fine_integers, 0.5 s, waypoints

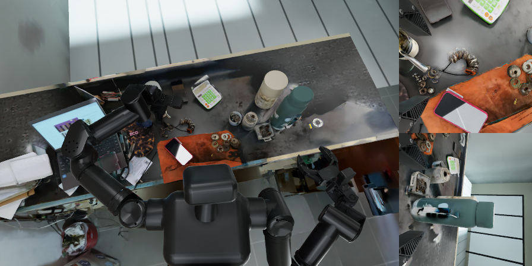R 262 -447 210, 90 34 -28, 35 -93 -1, 103. L 457 166 110, -5 -23 -97, -97 26 -1, 103. Camera 8 15 1186, 32 0 -95, -1 -100 -1
26229,-44741,20966,-23100,-4139,-17312,10300,45682,16615,11003,17889,-23421,2301,10253

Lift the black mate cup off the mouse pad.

26229,-44741,20966,-23100,-4139,-17312,10300,52291,24768,11503,20025,-21502,2512,10252
